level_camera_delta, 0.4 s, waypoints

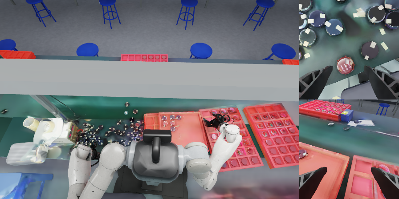R 444 1110 502, -27 60 75, 94 -2 35, 82. L -394 1226 254, 8 98 19, 93 0 -37, 61. Camera 1283, 0 86 51, 100 0 0

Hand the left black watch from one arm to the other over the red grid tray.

L495501498497501501501
